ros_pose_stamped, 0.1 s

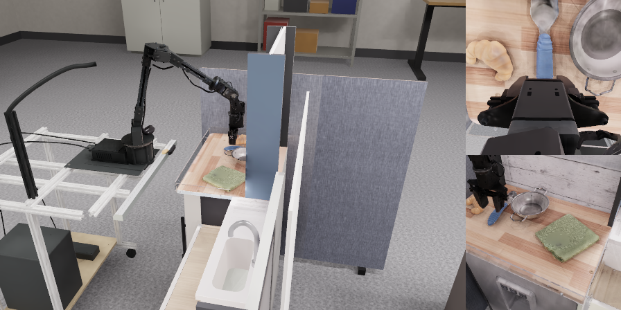R 284 131 44, -1 2 -100, 11 -99 -2, 36. Camera 567 -1086 660, -20 86 -48, 97 23 0
pose: {position: {x: 0.2836, y: 0.1313, z: 0.0444}, orientation: {x: -0.998, y: -0.057, z: 0.004, w: 0.008}}
gripper: {position: 0.0364}

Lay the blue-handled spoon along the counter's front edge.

pose: {position: {x: 0.2832, y: 0.1303, z: 0.0356}, orientation: {x: -0.998, y: -0.058, z: 0.005, w: 0.004}}
gripper: {position: 0.0368}
